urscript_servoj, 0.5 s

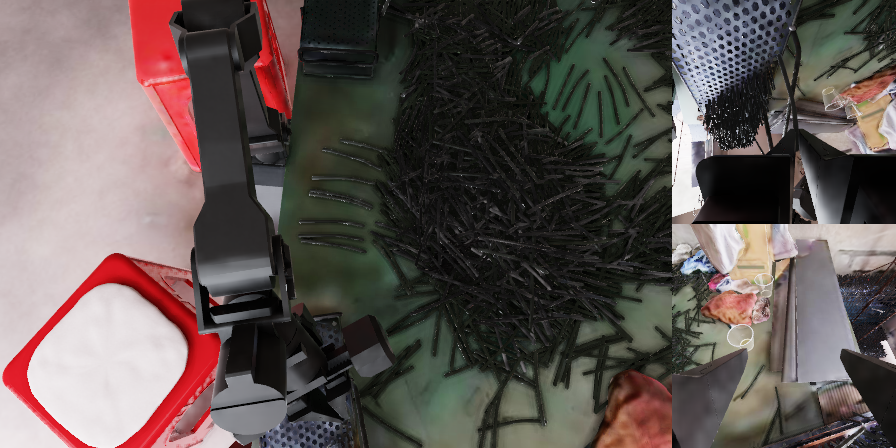R joints -1 70 73 -44 0 0, 352 -335 267, 75 -2 -66, -1 -100 1, 86. L joints -76 91 80 -34 -22 174, 164 -82 214, 51 -54 -67, 82 53 19, 2. Camera 153 -1 747, -2 26 -97, 100 9 0
servoj([-0.0109, 1.2231, 1.2766, -0.7717, 0.0047, -0.0023]) # right
rq_move(0) # right
servoj([-1.3322, 1.5955, 1.3919, -0.5946, -0.3764, 3.0401]) # left
rq_move(250) # left

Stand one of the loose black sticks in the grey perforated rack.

servoj([-1.3402, 1.5995, 1.3533, -0.5102, -0.4015, 3.0820]) # left
rq_move(255) # left
